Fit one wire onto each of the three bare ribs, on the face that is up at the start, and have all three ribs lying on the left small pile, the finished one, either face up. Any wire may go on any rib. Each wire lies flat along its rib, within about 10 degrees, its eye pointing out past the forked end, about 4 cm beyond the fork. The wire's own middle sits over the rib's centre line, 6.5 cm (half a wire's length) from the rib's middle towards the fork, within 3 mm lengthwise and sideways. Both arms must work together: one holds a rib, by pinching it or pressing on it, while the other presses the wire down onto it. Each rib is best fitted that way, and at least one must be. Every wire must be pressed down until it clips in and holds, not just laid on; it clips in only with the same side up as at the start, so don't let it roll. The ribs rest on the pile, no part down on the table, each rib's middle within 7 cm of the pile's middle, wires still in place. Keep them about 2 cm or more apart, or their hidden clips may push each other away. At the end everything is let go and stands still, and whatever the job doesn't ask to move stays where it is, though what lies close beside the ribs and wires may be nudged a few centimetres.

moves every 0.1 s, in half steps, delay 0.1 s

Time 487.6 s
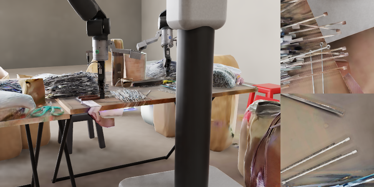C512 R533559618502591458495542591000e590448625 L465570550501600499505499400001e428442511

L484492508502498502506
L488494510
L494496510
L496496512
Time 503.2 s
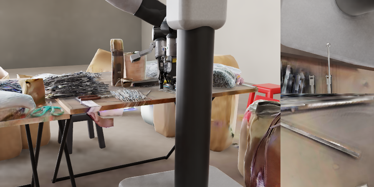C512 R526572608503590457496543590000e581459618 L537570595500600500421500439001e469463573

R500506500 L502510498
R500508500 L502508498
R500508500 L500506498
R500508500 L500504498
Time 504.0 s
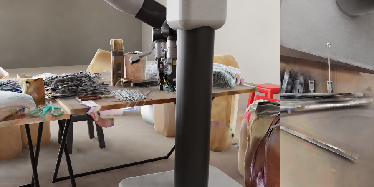C512 R525573608503590457496543590000e580461617 L537573595500600500421500439001e470464573

R502504500 L502508498
R502504500 L502506498
R502504500 L502504498
R502504500
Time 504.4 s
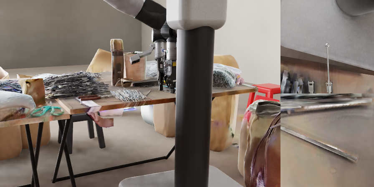C512 R525573608503590457496543590000e581461617 L537574595500600500421500439001e471465573

R502504500
R502504500
R502504500
R502504500
R502504500
R502504500
R502504500
R502504500
R502504500
R502504500
R502504500
R502496500
R502490500
R506478504 L502498498
R506468512 L500492498
R508456520 L500478498
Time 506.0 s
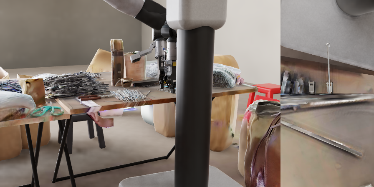C512 R526571608503590457496543590000e583459618 L537574595500600500421500439001e471465573

R510448524 L502464498
R512444526 L506454498
R512444524 L506450500
R506466516 L506468500
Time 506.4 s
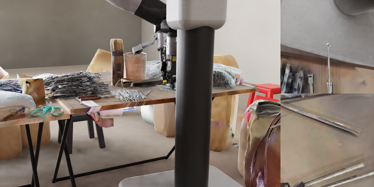C512 R529561611503590457496543590000e588454622 L536568595499600500421499438001e469462574

R500488508 L506486500
L504494494
L504494496
L504496498
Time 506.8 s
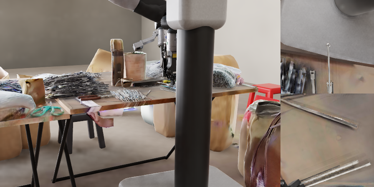C512 R529558613503590457496543590000e589451624 L537565595500600500421500439001e467461574

hold
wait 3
R502500504 L480500494498504500500
R504500506 L460500486498510500500
R508500508 L438500482500514500500
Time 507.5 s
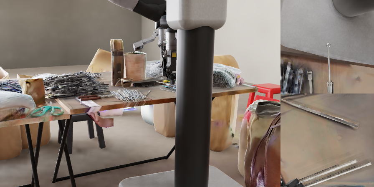C512 R529558613503590457496543590000e590451624 L535564594500600500420500440001e465459573

R510502510 L430500476500516500500
R508502510 L434500478500514500500
R508502510 L436500478500514500500
R510502512 L432500478500516500500
